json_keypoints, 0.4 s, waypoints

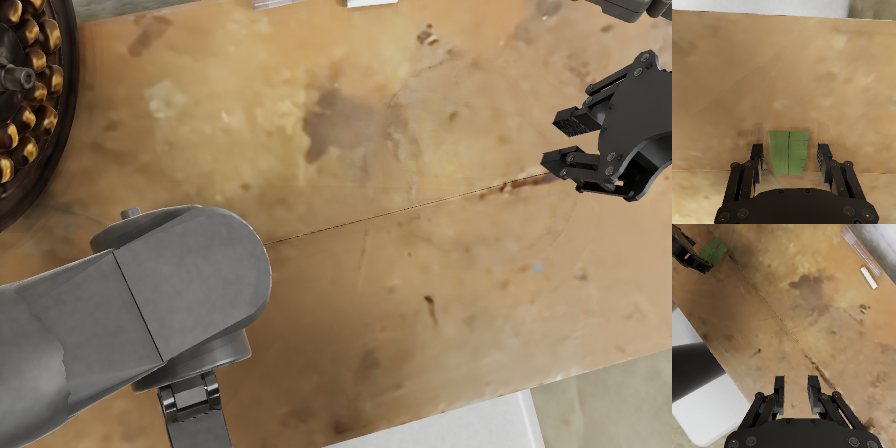R 286 -152 182, 11 39 -91, 79 -59 -16, 22. L 242 117 27, 0 0 -100, -4 100 0, 50. Camera 194 156 867, 11 -22 -97, -25 -95 18
{"right": {"points": [272.4, -199.0, 291.9, 269.2, -139.4, 185.7, 302.6, -164.4, 179.0]}, "left": {"points": [241.1, 116.6, 147.0, 240.1, 151.9, 27.0, 243.1, 81.5, 26.9]}}

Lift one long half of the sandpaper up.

{"right": {"points": [272.2, -199.1, 291.9, 269.2, -139.3, 185.7, 302.6, -164.4, 179.1]}, "left": {"points": [240.0, 115.7, 131.8, 238.7, 150.6, 11.8, 241.7, 80.7, 11.8]}}
